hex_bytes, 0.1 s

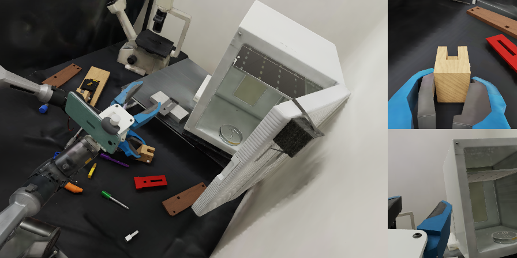R 49 456 567, 57 -40 72, 82 17 -55, 61. L 97 826 680, 89 46 -3, -3 0 -100, 44. Camera 867, 26 66 71, 93 -37 0

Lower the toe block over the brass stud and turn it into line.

80080080080080080095C81F7FE7F580980F801CA5
